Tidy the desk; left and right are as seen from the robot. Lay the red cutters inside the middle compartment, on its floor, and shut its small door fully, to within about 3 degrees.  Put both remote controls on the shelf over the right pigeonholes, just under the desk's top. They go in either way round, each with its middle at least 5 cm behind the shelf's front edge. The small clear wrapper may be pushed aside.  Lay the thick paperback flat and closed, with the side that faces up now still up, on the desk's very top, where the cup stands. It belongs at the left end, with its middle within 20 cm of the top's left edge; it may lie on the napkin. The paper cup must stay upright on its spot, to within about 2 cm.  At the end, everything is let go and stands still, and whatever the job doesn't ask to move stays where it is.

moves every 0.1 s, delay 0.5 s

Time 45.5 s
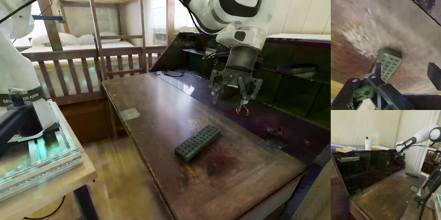C528 R545557360472590467587509452071e452450379

R497511499498504503500
R497510500499502503500
R497510500
R496510500
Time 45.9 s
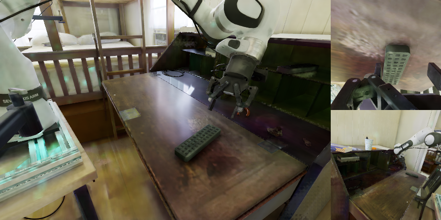C528 R541560357461584461572501431071e456458383

R497509500
R498507500
R499504501
hold
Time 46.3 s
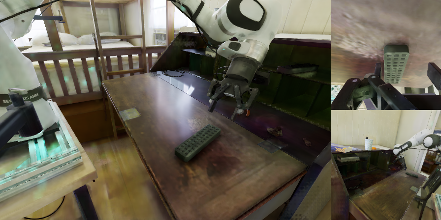C528 R541561356459582460569499427071e458461383

hold
R500498501
hold
hold
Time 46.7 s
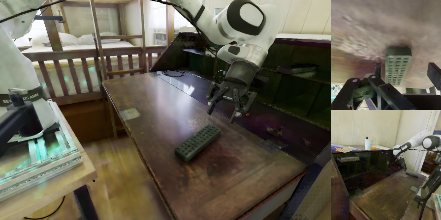C528 R540563356457581460568500427071e458463383

hold
hold
R496505498
R493511496
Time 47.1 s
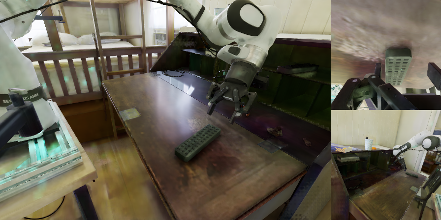C528 R540564356457581460568500427071e459463383

R488519493
R485526491
R487528491
R489525492
R493517495500499497500
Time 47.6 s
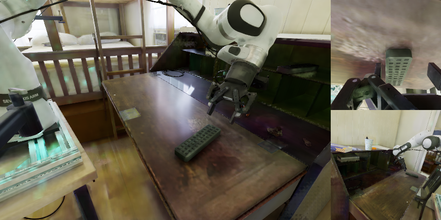C528 R540564356457581460568500427071e459463383

R497510497500499497500
R499504498500499497500
R500502499500499497500
R501501499499499497460
